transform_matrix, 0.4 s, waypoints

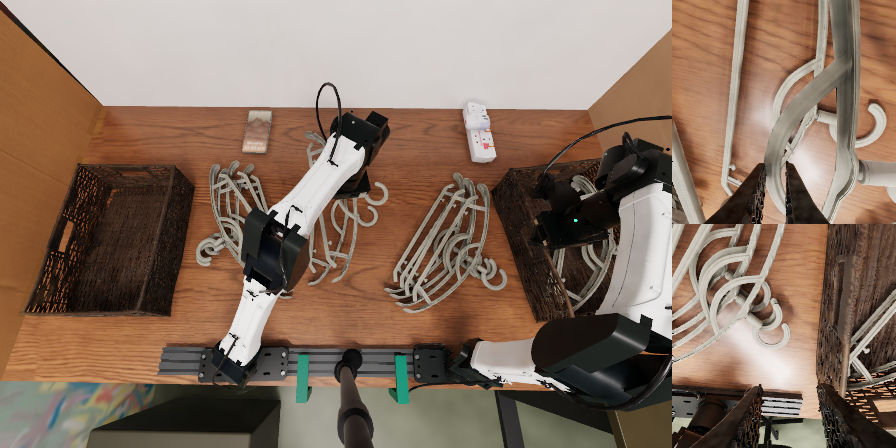R 248 -383 212, -1 0 -100, 15 -99 0, 31. L 391 27 122, 4 15 -99, 19 -97 -14, 13. Camera 61 31 791, 36 1 -93, 1 -100 -1
right matrix: 0.988 0.152 -0.012 0.248 0.152 -0.988 0.002 -0.383 -0.012 -0.004 -1.000 0.212; gripper: 0.031
left matrix: 0.981 0.189 0.036 0.391 0.181 -0.972 0.151 0.027 0.064 -0.142 -0.988 0.122; gripper: 0.013

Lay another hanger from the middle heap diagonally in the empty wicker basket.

right matrix: 0.988 0.152 -0.012 0.248 0.152 -0.988 0.001 -0.383 -0.012 -0.003 -1.000 0.212; gripper: 0.032
left matrix: 0.787 0.608 0.100 0.377 0.582 -0.787 0.205 0.130 0.203 -0.103 -0.974 0.154; gripper: 0.000
